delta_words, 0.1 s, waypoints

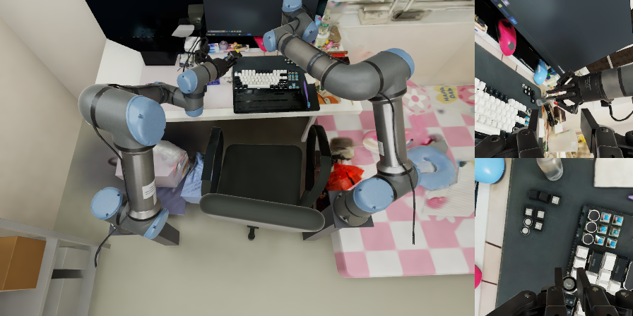R 241 963 1044, 10 98 16, 20 14 -97, 15. L -14 820 862, 60 33 73, 50 -87 -2, 42. Camera 1101, -1 91 42, 100 1 0

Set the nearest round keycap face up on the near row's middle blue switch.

R right 1 up 19 near 15 tipnear 1 cw 1 tipleft 11 close 15 L right 44 down 14 away 19 tipaway 1 ccw 1 tipright 5 close 1
